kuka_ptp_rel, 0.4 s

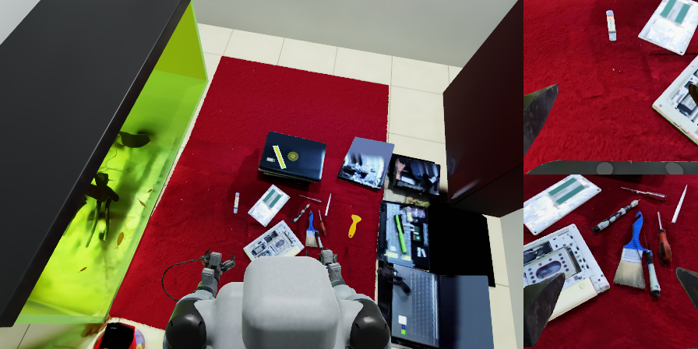R joints -111 70 28 121 14 -21 1, 292 -215 181, 73 14 -67, 16 -99 -2, 92. L joints 116 -74 -29 -122 -11 15 -1, 284 206 199, 78 -14 -61, -16 -99 2, 101. Camera 1 50 1538, 44 -1 -90, 0 -100 1

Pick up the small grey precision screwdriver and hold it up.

R: PTP_REL {A1 15.84, A2 -6.75, A3 -3.24, A4 -10.21, A5 8.20, A6 -19.66, A7 1.76}
R: GRIP(44.1)
